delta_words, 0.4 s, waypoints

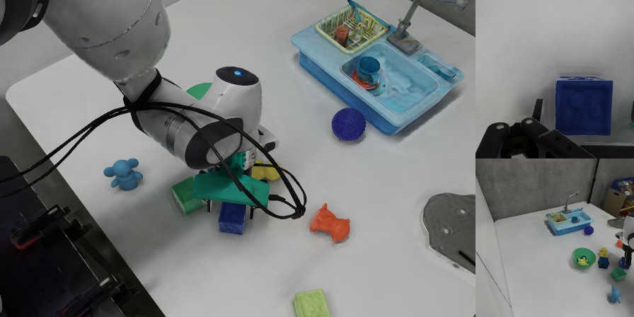R -16 777 364, -4 97 -24, -99 0 17, 88. Camera 826, 0 84 55, 100 0 0

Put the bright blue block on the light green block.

R right 4 down 15 tipnear 1
